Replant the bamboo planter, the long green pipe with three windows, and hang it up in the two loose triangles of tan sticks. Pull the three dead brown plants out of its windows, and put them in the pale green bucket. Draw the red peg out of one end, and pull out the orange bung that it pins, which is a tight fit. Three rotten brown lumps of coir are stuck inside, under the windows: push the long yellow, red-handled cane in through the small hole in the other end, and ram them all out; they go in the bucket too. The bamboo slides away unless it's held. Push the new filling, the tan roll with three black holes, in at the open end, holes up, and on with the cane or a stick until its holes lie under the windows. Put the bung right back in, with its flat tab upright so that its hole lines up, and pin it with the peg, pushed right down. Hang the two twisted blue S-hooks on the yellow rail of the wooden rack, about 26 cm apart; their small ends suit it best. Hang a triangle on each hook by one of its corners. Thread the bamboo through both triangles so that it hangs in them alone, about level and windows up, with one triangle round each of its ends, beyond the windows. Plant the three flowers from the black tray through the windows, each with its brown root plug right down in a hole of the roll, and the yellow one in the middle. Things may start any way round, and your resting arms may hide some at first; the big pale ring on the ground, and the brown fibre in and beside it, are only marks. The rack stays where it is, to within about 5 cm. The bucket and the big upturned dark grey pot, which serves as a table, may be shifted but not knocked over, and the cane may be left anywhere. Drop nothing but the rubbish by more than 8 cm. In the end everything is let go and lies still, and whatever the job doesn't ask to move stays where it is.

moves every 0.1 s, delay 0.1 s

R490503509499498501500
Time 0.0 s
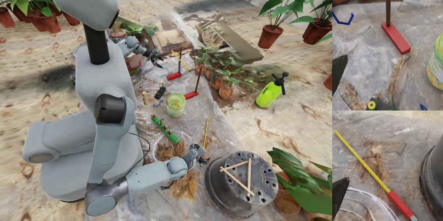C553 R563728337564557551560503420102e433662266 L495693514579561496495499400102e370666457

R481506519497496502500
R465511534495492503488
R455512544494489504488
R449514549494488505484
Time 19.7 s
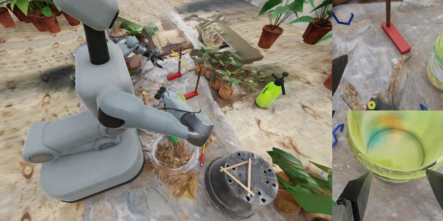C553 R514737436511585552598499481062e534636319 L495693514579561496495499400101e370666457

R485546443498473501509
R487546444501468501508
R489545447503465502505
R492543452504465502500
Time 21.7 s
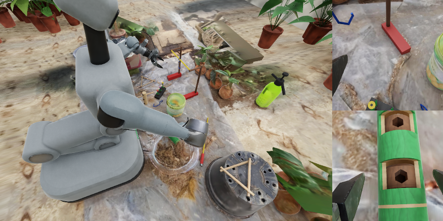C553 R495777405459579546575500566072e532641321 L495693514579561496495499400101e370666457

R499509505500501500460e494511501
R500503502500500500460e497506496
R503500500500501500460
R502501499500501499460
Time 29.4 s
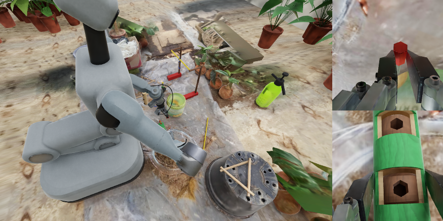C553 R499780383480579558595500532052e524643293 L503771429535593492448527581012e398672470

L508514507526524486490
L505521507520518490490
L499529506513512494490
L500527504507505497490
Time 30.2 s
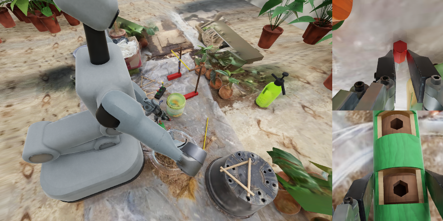C553 R499780383480579558595500532052e524643293 L507784431553584510481501598020e403674469

L500501503
L499501503
L499501503
L499500503
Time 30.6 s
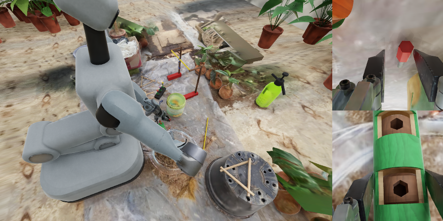C553 R499780383480579558595500532052e524643293 L507784431554584510481501598030e403674469

L499500503
L499501503
L499501503
L499500502
L499500502
L499501503
L499501503
L499501503
L499501503
L499501503
L499500502
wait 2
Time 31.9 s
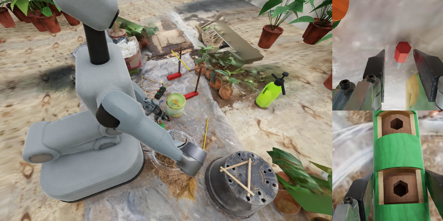C553 R499780383480579558595500532052e524643293 L507784432554584510481501598030e402673469

hold
L495488499
L491476498
L485472495490492505500
L482472495480483510500
L488477500476478512500
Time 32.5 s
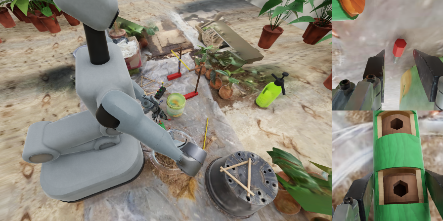C553 R499780383480579558595500532052e524643293 L500777431547588506472509596030e398670472

L490485500473477514500
L489490503473476514506
L489492507475475514506
L487496506475474516505
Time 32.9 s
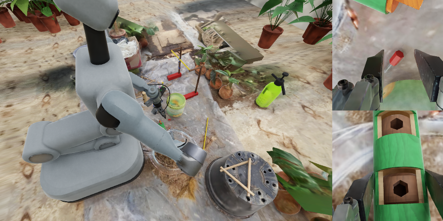C553 R499780383480579558595500532052e524643293 L495771429529594481438534571033e394668474

L488499506475474516500
L489502506475473516500
L488504505476473517500
L488507505477473517500
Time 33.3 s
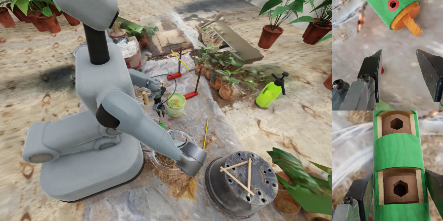C553 R499780383480579558595500532052e524643293 L489769429519587454410534527036e392668472

L488508504477472518500
L487511504478473518500
L489511504480475516500
L491509503486482512500
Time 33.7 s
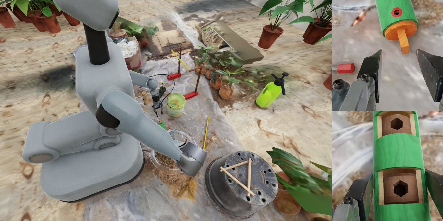C553 R499780383480579558595500532052e524643293 L485771429521572434402512482036e392671469

L494507503491489508500
L499503501496495503500
L500502501
hold
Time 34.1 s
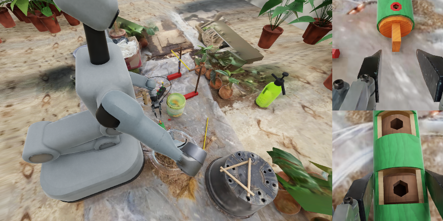C553 R499780383480579558595500532052e524643293 L483773430524567430405500468036e392672466

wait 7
L504509489
L508518479
L507520474499500500492
L506520479500500500492
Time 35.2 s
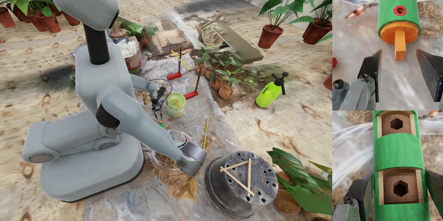C553 R499780383480579558595500532052e524643293 L485777424525567430405501467035e394675463

L502512489500500501466
L500504496500500501470
L500501502500500500483
L500500502500500500491
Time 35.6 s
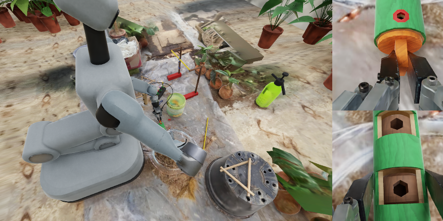C553 R499780383480579558595500532052e524643293 L486781420525567430406500467010e396677460

L500501502500500500491
L500501501500500500491
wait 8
L498500507
L496500513
L494500518
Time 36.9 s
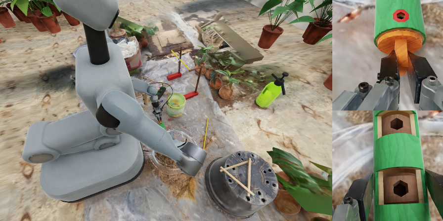C553 R499780384480579558595500532052e524644293 L486781420525566429405501467010e396677461

R502501498 L493500522
R502501498 L491497526
R502501498 L490493529
R501500498 L494476521501500500491
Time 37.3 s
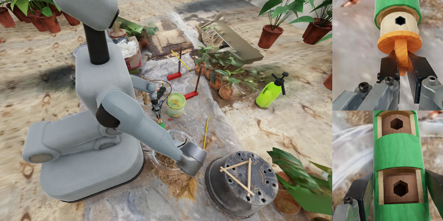C553 R499780384480579559595500532052e524644293 L484780428525566430405501467010e395675464

L497461511502501500491
L513466500516505494491
L526479495529508488491
L534486483532511486491
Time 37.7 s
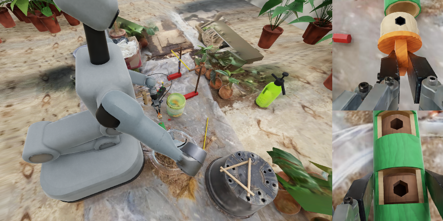C553 R499780384480579559595500532052e524644293 L485771435526578442405510470010e389670468

L534494482534512487491
L537497482534514488491
L540496482533516490491
L542497488532519493491
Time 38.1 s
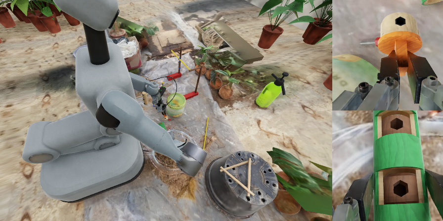C553 R499780383481579558595500532052e524644293 L500771433534593484406534500010e391672465

L543498489532522496491
L544500495533522498491
L543501496533522499491
L542502498532522500491
